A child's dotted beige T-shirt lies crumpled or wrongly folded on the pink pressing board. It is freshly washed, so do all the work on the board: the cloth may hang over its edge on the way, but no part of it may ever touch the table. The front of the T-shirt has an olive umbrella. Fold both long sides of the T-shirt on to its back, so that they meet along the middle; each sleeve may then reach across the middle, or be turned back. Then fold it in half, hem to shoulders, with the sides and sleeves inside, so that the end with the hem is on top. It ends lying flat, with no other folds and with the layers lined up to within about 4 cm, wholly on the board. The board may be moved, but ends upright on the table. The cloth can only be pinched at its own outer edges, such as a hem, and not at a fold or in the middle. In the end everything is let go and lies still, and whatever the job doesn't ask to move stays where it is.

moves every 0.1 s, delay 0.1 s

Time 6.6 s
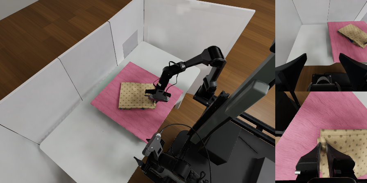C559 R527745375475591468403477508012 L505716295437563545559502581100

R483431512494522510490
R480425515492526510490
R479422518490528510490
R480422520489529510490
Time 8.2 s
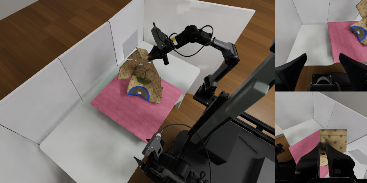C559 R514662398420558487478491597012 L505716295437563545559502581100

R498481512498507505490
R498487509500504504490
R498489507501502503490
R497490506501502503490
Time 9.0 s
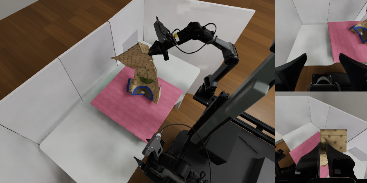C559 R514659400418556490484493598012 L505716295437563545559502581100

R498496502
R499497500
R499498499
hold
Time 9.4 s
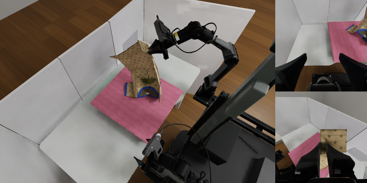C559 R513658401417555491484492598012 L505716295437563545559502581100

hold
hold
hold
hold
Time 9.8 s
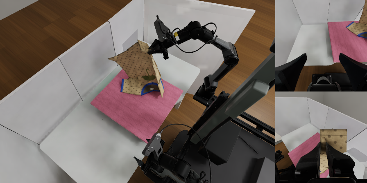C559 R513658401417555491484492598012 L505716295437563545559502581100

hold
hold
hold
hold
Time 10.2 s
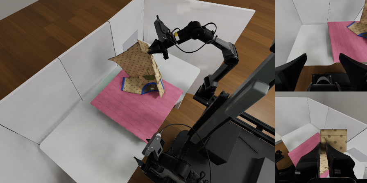C559 R513658401417555491484492598012 L505716295437563545559502581100

hold
hold
hold
hold
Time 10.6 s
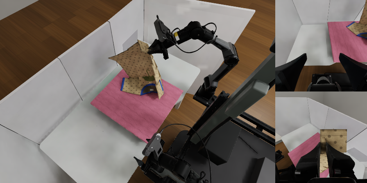C559 R513658401417555491484492598012 L505716295437563545559502581100

hold
hold
hold
hold
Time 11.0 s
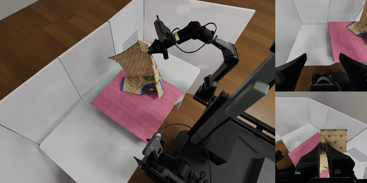C559 R513658401417555491484492598012 L505716295437563545559502581100

hold
hold
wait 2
R502494503499502501490
R504489505498503503490
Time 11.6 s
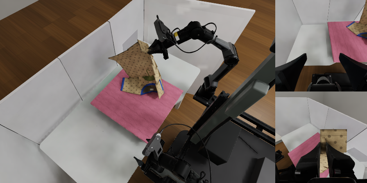C559 R513657401417554491484492598012 L505716295437563545559502581100

R509478512496507505490
R514469519494511507490
R524458531492516510490
R532453539491519512490
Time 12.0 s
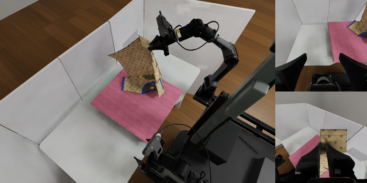C559 R515649405413549496494498600012 L505716295437563545559502581100

R539455547492521512490
R542459550493523511490
R542467551495523509490
R542473550496522508490
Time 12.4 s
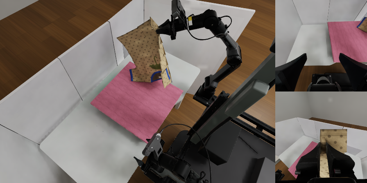C559 R526635421408537514518507598012 L505716295437563545559502581100

R540478548497521507490
R539480545498520506490
R534483538499517505490
R531486532500515504490
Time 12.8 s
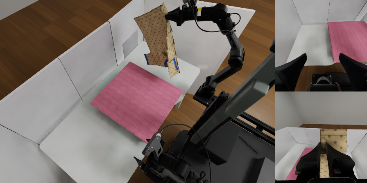C559 R537629437411531533538512592012 L505716295437563545559502581100

R524490523500511503490
R519492516500508502490
R514495509500505501490
R510497503
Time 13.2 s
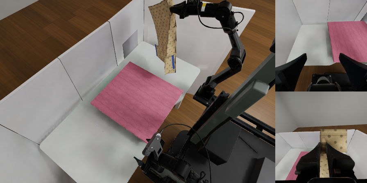C559 R542626444414528542547512587012 L505716295437563545559502581100

R507499500
R506499499
R506499499
R506499499
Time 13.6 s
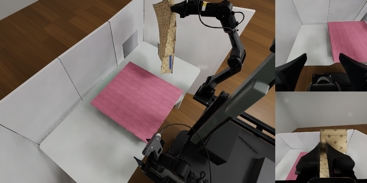C559 R542626444414528542547513587012 L505716295437563545559502581100

R505499500
R504499500
R502500501
hold
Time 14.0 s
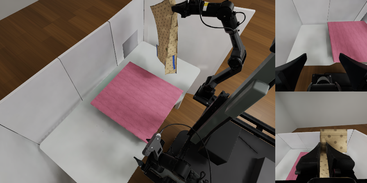C559 R543626443414528543548513587012 L505716295437563545559502581100

hold
hold
hold
hold
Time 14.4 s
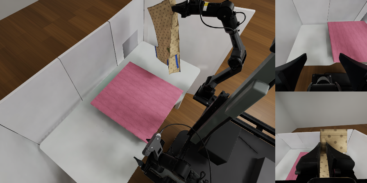C559 R543626444414528543548513587012 L505716295437563545559502581100

hold
hold
hold
hold
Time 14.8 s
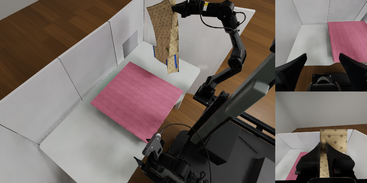C559 R544626444414528543548513587012 L505716295437563545559502581100

hold
hold
hold
hold
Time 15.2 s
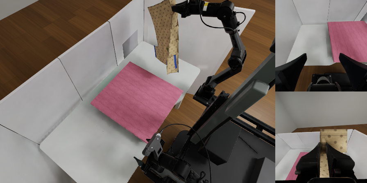C559 R544626444414528543548513587012 L505716295437563545559502581100

hold
hold
hold
hold
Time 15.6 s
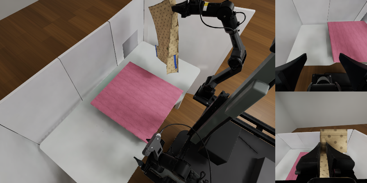C559 R544626444414528543548513587012 L505716295437563545559502581100

hold
hold
hold
hold
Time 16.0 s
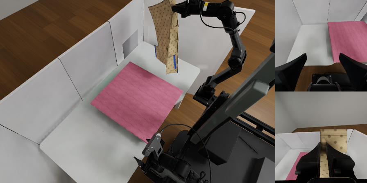C559 R544626444414528543548513587012 L505716295437563545559502581100

hold
hold
hold
hold
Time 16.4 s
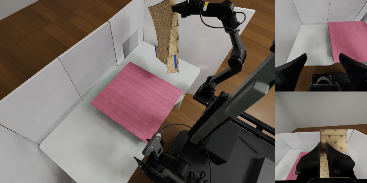C559 R544626444414528543548513587012 L505716295437563545559502581100

hold
hold
hold
hold
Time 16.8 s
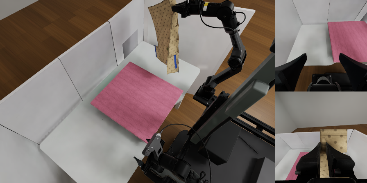C559 R544626444414528543548513587012 L505716295437563545559502581100

hold
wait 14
R499498498500498501490
R498496495499496502490
R496493489497492505490
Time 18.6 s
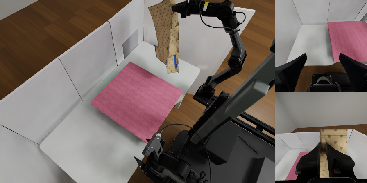C559 R544626444414528542547514587012 L505716295437563545559502581100

R493491483495488507490
R490489477492483510490
R488488472491480512490
R487490468488477513490
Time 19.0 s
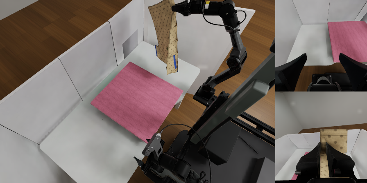C559 R542624439407523528534524591012 L505716295437563545559502581100

R486492467486476514490
R487495469484477515490
R488497470483477515490
R490498472482479514490
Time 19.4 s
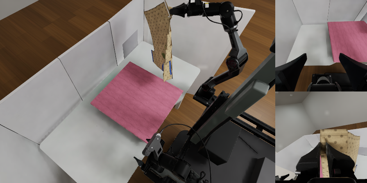C559 R537624430401510499504546589012 L505716295437563545559502581100

R491499474481480514490
R493500476481482514490
R494501479481483513490
R496501482483486511490
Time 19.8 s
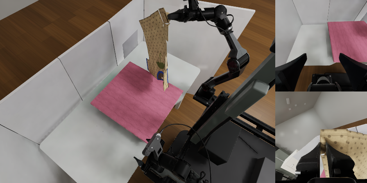C559 R534626424402497482484562577011 L505716295437563545559502581100

R497501484485487510490
R498499486489490508490
R499498487492492506490
R500496489496494504490
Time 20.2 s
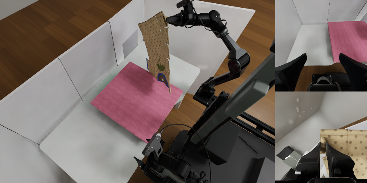C559 R533628422404487475473571565011 L505716295437563545559502581100

R501495491498496503490
R501495492499497503490
R501495493499497502490
R501495493499497502490
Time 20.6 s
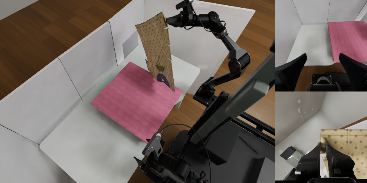C559 R533628421405486474472571564011 L505716295437563545559502581100

R501495494499497502490
R501496494499497502490
R501497495
R501499497
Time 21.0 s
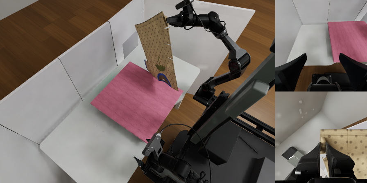C559 R533627420405483473469571563011 L505716295437563545559502581100

R500500498
hold
hold
hold
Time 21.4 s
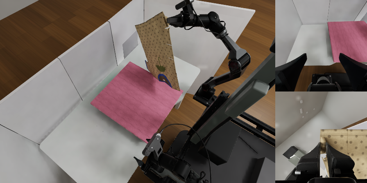C559 R533627420406483472469571563011 L505716295437563545559502581100

hold
hold
hold
hold
